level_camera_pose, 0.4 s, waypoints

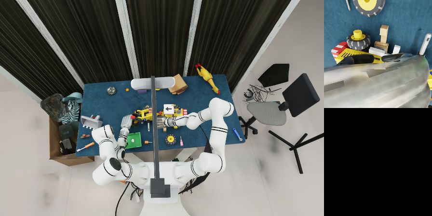R 3 1214 502, 23 94 26, -97 25 -4, 14, tips -5 93 117, -20 108 145, -18 82 83, -33 77 73, -53 77 67. L -178 1301 556, 72 63 31, -26 -16 95, 8, tips -6 99 128, 14 107 156, 19 77 104, 39 77 99, 54 76 80. Camera 1356, 0 89 45, 100 0 0
R501804376523594526403525496014t500500500i500500500m500500500r500500500l500500500 L456825389572563531474484595008t500500500i500500500m500500500r500500500l500500500

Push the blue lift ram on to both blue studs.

R513794382527593525405521524020t500500501i500501500 L456825389572563531474484595000
